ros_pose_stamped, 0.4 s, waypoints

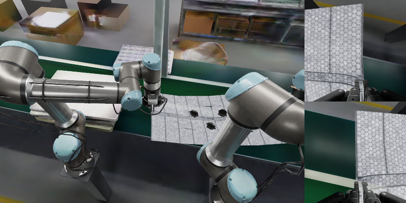R 440 -642 227, 0 0 -100, -22 98 0, 8. L 284 46 229, 0 0 -100, -22 98 0, 8. Camera -295 -83 978, 64 14 -76, 22 -98 0
right_pose: {position: {x: 0.4405, y: -0.6421, z: 0.2267}, orientation: {x: 0.111, y: -0.994, z: -0.001, w: 0.002}}
right_gripper: {position: 0.0082}
left_pose: {position: {x: 0.2844, y: 0.0462, z: 0.2293}, orientation: {x: -0.111, y: 0.994, z: -0.001, w: 0.002}}
left_gripper: {position: 0.0085}

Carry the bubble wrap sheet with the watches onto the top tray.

right_pose: {position: {x: 0.4009, y: -0.4824, z: 0.3366}, orientation: {x: 0.106, y: -0.994, z: -0.001, w: -0.002}}
right_gripper: {position: 0.0003}
left_pose: {position: {x: 0.2507, y: 0.2082, z: 0.3361}, orientation: {x: -0.109, y: 0.994, z: -0.001, w: 0.002}}
left_gripper: {position: 0.0000}
